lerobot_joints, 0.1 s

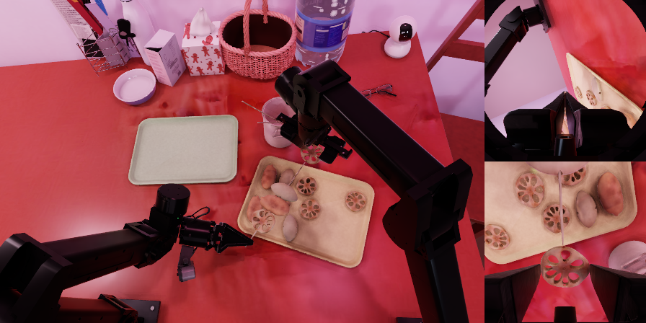R joints 31 131 126 -84 7 69, 388 -79 132, 9 -8 -99, 59 81 -1, 56. L joints -25 85 21 22 63 146, 184 57 96, -5 -95 -31, 31 28 -91, 1. Camera 2 -4 778, 48 11 -87, 7 -99 -9
{"right_j1.pos": 31.3, "right_j2.pos": 130.5, "right_j3.pos": 126.3, "right_j4.pos": -83.7, "right_j5.pos": 6.7, "right_j6.pos": 68.6, "right_grip.pos": 63, "left_j1.pos": -24.6, "left_j2.pos": 85.2, "left_j3.pos": 21.1, "left_j4.pos": 21.9, "left_j5.pos": 62.7, "left_j6.pos": 146.2, "left_grip.pos": 2}

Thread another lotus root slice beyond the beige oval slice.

{"right_j1.pos": 31.6, "right_j2.pos": 130.3, "right_j3.pos": 125.8, "right_j4.pos": -83.5, "right_j5.pos": 6.7, "right_j6.pos": 68.8, "right_grip.pos": 59, "left_j1.pos": -24.6, "left_j2.pos": 85.2, "left_j3.pos": 21.1, "left_j4.pos": 21.9, "left_j5.pos": 62.7, "left_j6.pos": 146.2, "left_grip.pos": 0}
